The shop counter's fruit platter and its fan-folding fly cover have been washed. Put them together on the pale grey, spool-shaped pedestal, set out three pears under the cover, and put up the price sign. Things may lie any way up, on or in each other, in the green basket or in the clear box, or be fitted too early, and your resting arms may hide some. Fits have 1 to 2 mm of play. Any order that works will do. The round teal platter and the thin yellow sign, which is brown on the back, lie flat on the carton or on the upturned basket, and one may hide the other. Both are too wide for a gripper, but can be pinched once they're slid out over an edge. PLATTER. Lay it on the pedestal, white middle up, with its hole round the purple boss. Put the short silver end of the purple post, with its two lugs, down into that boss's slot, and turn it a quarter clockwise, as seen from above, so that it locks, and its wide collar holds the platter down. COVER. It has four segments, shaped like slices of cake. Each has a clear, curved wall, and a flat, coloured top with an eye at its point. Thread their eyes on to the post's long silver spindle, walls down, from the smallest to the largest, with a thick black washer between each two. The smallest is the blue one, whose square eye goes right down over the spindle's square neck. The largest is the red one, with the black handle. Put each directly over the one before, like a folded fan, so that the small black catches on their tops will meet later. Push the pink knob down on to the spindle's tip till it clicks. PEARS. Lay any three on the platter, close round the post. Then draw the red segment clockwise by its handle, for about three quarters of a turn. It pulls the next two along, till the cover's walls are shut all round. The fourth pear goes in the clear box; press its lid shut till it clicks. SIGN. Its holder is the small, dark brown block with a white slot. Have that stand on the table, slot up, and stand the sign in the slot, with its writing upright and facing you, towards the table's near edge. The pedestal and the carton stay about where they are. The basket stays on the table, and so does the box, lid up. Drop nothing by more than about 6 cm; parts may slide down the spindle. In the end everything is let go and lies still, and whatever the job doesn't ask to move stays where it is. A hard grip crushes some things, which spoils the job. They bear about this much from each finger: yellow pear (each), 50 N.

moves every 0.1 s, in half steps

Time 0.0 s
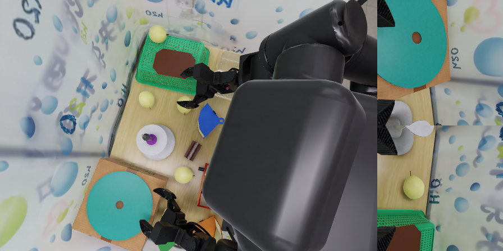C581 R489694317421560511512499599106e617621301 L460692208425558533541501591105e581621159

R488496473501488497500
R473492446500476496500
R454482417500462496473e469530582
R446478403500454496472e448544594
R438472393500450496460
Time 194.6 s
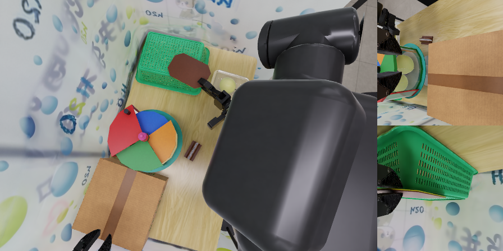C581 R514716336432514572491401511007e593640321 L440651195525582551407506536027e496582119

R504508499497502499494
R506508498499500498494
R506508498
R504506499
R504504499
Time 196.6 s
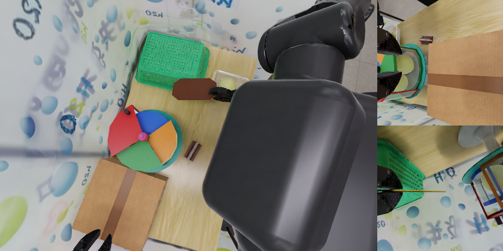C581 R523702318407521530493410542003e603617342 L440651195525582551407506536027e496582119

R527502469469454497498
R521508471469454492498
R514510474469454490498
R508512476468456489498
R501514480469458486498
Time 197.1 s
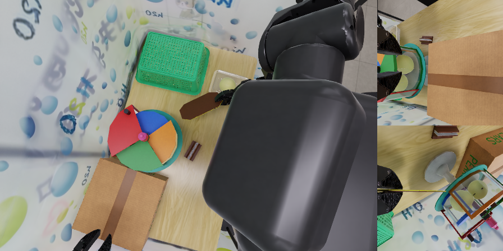C581 R530706307409534477459431560003e592608357 L440651195525582551407506536027e496582119

R499514479468460482498
R493510481467464480498
R488506479466466478498
R485504476464468477498
R480502475463472475498
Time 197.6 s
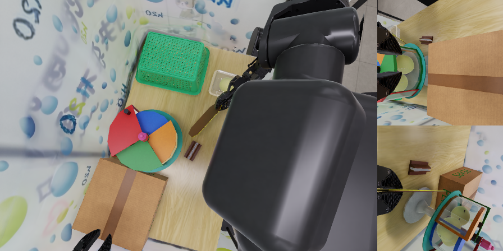C581 R530709299432538437427467559003e584611361 L440651195525582551407506536027e496582119

R479496472463476475498
R479492467462476474498
R481494471469482480498
R483494477478488487498
R493496486489494493498
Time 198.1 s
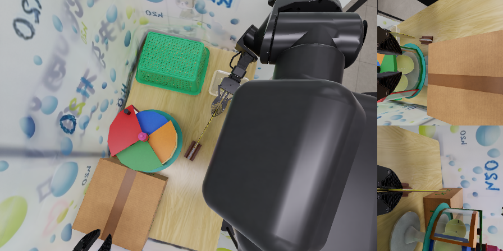C581 R527708293451530418414499551003e578620358 L440651195525582551407506536027e496582119

R494496496
hold
hold
hold
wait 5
R492502484
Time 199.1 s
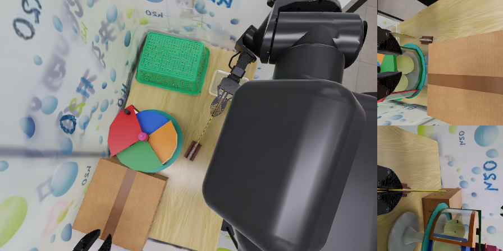C581 R527708292451529418414500551003e578620358 L440651195525582551407506536027e496582119

R482506470
R468508448500500500498
R458510434
R455506427500500500498
R459508432
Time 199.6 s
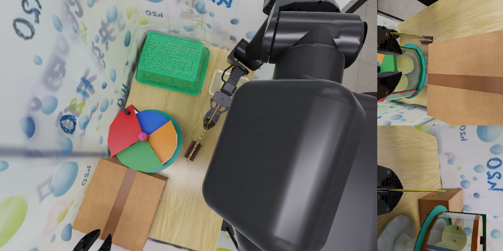C581 R518711277452530418414500551003e577624355 L440651195525582551407506536027e496582119

R467514446
R474524460502500499498
R487524482
R496514495
R502508499
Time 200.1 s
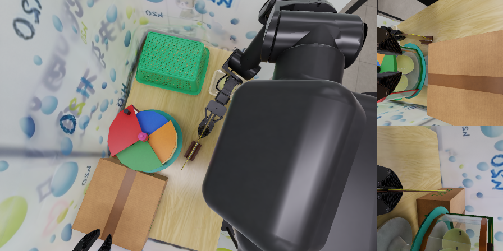C581 R514715270452531418414499551003e575629352 L440651195525582551407506536027e496582119

R502502499
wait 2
R504506499
R504510499
R502512499
R500512500
